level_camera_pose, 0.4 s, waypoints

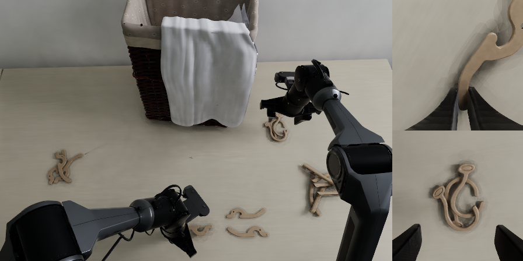R 266 769 461, -1 100 7, 100 1 -10, 70. L -45 832 147, 2 100 -2, 59 -3 -81, 9. Camera 855, 1 88 48, 100 -1 0
R566692365499600507600501490070 L489708287502600498559497419009

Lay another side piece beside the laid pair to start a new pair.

R567692365499600507600501490070 L489710286502600497559497419000
